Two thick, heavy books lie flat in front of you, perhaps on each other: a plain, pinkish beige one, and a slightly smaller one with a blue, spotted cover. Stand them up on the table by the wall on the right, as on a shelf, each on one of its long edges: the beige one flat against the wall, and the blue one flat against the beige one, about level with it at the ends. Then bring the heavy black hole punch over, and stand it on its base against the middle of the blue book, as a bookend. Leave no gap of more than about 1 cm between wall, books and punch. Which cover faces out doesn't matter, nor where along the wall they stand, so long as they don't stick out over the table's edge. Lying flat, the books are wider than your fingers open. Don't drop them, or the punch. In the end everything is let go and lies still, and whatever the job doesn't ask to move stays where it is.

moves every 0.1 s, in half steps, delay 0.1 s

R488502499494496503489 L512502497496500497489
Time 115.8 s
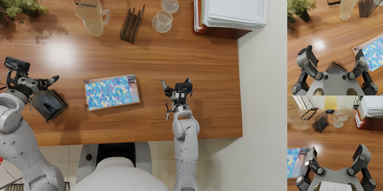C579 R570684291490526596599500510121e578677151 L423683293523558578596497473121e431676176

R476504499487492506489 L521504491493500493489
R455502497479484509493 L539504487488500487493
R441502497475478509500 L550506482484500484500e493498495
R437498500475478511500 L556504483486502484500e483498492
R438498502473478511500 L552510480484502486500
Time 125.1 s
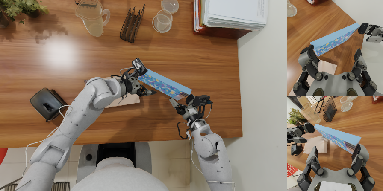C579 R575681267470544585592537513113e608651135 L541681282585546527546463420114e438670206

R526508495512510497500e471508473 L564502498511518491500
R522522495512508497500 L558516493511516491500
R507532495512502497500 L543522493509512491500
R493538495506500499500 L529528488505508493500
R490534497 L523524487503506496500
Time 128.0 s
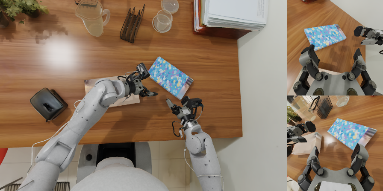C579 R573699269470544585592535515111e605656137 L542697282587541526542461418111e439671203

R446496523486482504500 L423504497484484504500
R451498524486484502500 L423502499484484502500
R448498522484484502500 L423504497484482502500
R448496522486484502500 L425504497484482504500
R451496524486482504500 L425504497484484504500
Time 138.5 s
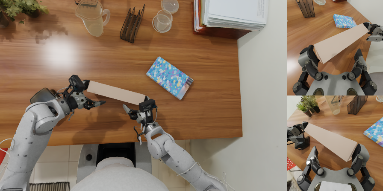C579 R519692264455539580589531534114e604666157 L480691271577542548561468428115e404666168

R479488492503494506500 L525486489503506492500
R479492492503494506500 L525492489503506492500
R479496492503494506500 L525496489501504494500
R479498491503496506500 L525498489501504494500
R506490483503496506500 L496490497501506492500
R535488474500494504500 L468486502501506492500
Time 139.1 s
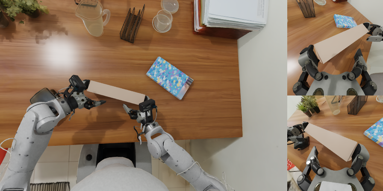C579 R520693263454537580588532535114e606665157 L480692271579540547560467427115e403666168

R538464483486490504500 L447480513
R530448498474488503500 L436480522
R514428514474484505500 L438476518
R508432519474484505500 L437476516
R499448522489478495490 L439484511494494503500
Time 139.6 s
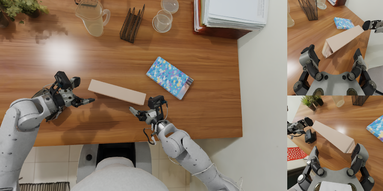C579 R525683261442552563581546536111e614658162 L467686274581537546558466426111e397661169

R489466522505472487490 L438488508488490503500
R480486519508468483493 L444494501480484504500
R472494516506468481500 L447496498475478507500
R466498518508468479500 L453496494472478505500
R460498519508466481500 L451496492474480505500
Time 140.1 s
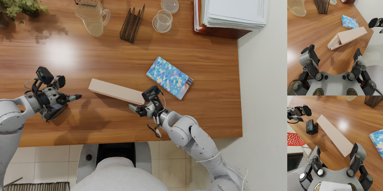C579 R519680264435560547573532560101e614658179 L453684275571550550570456444111e390655168

R460498519506468483500 L469500494486488504500
R460498521506468483500 L490500497
R458498519508466483500
R458498519508468483500
R460500517506468481500
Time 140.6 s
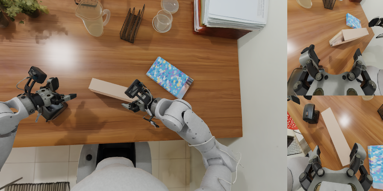C579 R509681268435569530556518581101e607660196 L449684275568554550573454450111e388653166

R458500515506466481500
R471496512505480491500
R475496511503484492500
R475504507503480488500
R471500508505478489500e486470550
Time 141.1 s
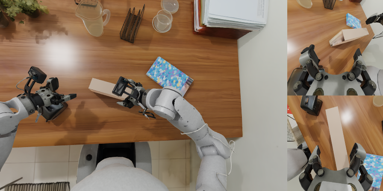C579 R502682271439577519540509591101e600657209 L449684274568554550573454450111e388653166

R480498504503488496500e502468534
R491498507503490494500
R491502505501488494500
R484502504501488494500
R482502504501488494500e492474531
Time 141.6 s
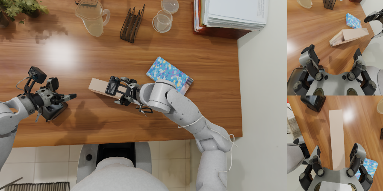C579 R499682272441580514530505595101e598653217 L449684275568554550573454450111e388653166

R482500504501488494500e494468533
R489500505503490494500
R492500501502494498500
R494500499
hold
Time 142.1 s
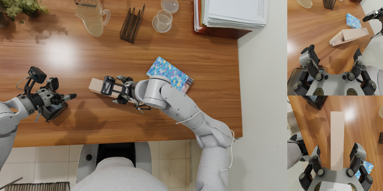C579 R497682273443582511524504597101e596649221 L449684275568554550573454450111e388653166

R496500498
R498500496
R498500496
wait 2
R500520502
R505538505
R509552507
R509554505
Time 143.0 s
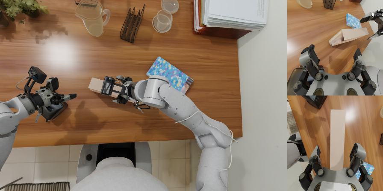C579 R496688273443581511523503597101e596650220 L449684275568554550573454450111e389653166

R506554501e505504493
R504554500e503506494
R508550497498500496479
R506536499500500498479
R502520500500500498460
